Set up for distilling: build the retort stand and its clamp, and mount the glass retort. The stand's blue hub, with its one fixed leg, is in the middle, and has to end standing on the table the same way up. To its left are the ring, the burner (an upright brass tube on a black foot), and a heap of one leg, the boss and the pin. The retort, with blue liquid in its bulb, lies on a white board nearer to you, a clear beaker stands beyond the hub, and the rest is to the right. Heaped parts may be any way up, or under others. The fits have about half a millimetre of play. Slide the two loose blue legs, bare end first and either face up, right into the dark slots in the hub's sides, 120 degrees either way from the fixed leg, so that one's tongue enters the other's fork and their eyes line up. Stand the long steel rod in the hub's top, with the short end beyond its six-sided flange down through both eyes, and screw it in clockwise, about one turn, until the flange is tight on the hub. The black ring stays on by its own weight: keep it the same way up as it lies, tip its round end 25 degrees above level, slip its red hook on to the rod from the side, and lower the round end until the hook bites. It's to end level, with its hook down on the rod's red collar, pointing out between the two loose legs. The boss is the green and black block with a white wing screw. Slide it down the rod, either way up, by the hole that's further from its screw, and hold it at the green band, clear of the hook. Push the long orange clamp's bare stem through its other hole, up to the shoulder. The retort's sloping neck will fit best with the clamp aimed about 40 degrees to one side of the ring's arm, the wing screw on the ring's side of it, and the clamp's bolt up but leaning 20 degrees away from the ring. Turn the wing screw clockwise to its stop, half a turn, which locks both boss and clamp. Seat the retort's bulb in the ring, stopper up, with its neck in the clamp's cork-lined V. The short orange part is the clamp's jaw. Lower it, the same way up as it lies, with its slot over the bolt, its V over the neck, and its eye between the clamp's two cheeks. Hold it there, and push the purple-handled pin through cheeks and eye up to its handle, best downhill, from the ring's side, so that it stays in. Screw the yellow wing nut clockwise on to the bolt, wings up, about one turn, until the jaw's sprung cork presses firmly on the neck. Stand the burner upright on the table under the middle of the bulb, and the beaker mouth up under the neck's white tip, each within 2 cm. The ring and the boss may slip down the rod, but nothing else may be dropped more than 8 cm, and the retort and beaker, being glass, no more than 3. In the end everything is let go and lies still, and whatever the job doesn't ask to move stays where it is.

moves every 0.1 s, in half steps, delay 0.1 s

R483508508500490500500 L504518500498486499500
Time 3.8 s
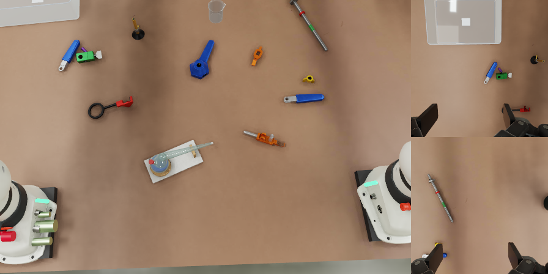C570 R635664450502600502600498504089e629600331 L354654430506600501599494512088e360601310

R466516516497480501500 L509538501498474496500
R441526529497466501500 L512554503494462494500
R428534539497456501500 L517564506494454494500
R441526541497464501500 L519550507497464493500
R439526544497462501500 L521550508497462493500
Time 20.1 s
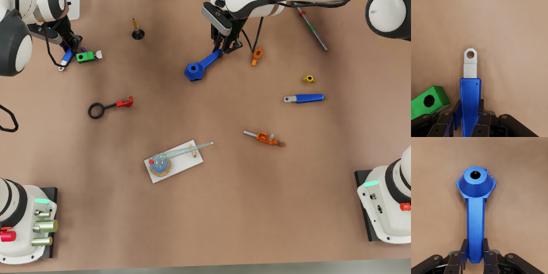C570 R504765424465589471436500577024e599642371 L376768429496599487407501536027e393628345

R497510501 L501502503500500500474
R497510501
R498508503
R498504503
R497502505
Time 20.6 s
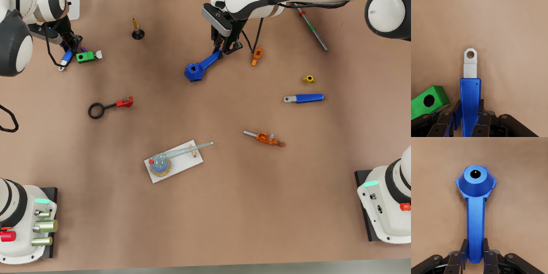C570 R505766424465589471436501577024e599642372 L376768429496599487407501536027e393629345

R497500505
R497498505
R497498505
R497496505
R497496505
R498496506
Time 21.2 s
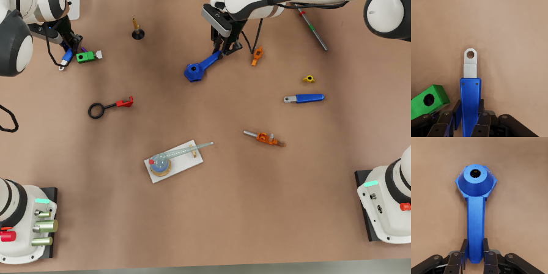C570 R504767424465589471436501577024e599643372 L376768430496599487407501536027e393629345

R501496506
R502496504
R504498505
R504498505
R505498503
R505498503
R503498502
R503498502
R504498500
R504498500
R503500499
R504500498
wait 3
L498480499
L498460499
L504442498498510499490
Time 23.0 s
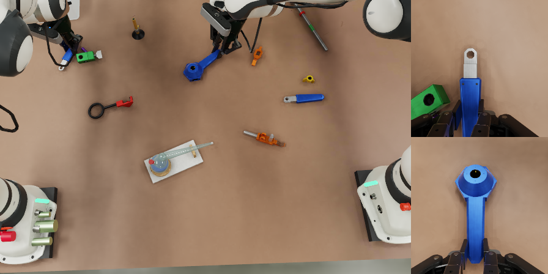C570 R504767425465589471436500577024e598643372 L376768430496599487407500536027e393628345

L508426495499520497490
L513420487496534495490
L517420477495546492490
L520424472494552491490
L522428469493554489490
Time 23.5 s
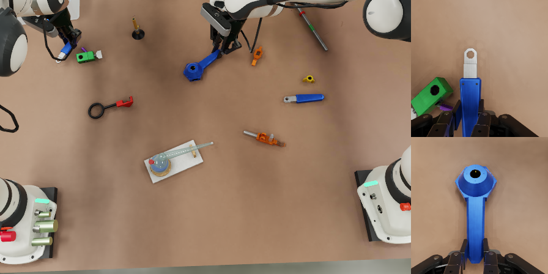C570 R504767425465589471436500577024e598643372 L378761433495599490414501550027e392626343

L524432466493556489490
L528436463493556489490
L526442462493558489490
L523446460493558489490
L520450461493558489490
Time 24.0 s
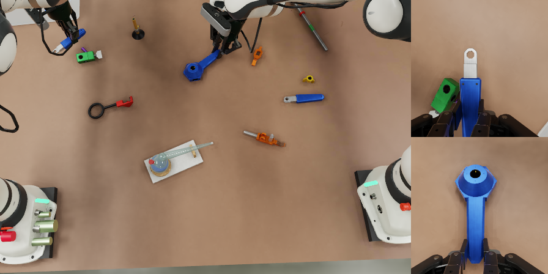C570 R504767425465589471436500577024e598643372 L382755433496599490436505576027e389622340

L520452461496556488490
L520452461496556488490
L522452462496558488490
L523454465496558488490
L524456466496558488490
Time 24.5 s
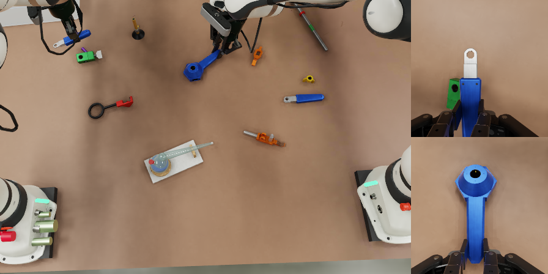C570 R504767425465589471436500577024e598643372 L387751432498599490466509593027e387619338

L527458465496558488490
L527458465496558488490
L528460463496558491490
L528460463496558491490
L531460463496558491490
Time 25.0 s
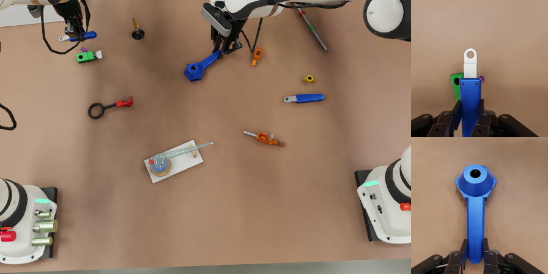C570 R504767424465589471436500577024e599643372 L393749431500599489500511599027e386617337

L532462464498558489490
L532462464498558489490
L532464464498558489490
L533466467499558490490
L535466468499558490490
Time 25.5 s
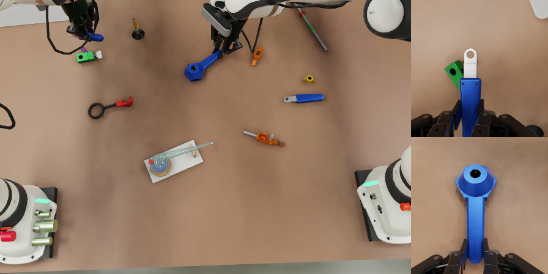C570 R504767424466589471436500577024e599643372 L399748430502599489531510594027e385617336

L535466468499558490490
L535468470501558491490
L532468473501558491490
L531468477503558492490
L529468481504558490490
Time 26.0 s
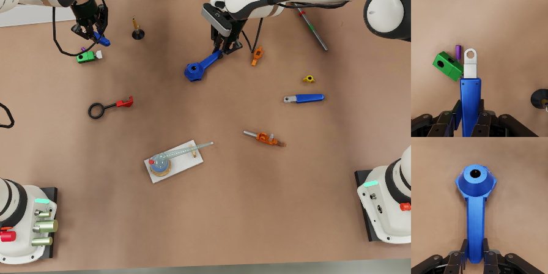C570 R504767424466589471436500577024e599643372 L408748427503599487565508576027e385616335

L530468483504558490490
L529468485505560492490
L529468488505560492490
L529468488505560492490
L529470488505558492490
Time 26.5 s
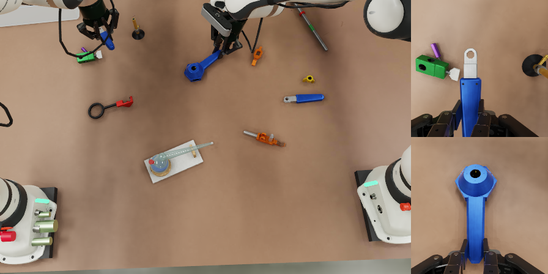C570 R504767424466589471436500577024e599643372 L414748425505599486585503552027e385616335

L529470488505558492490
L529472488505558492490
L530472490507558493490
L530472490507558493490
L531474492507560493490
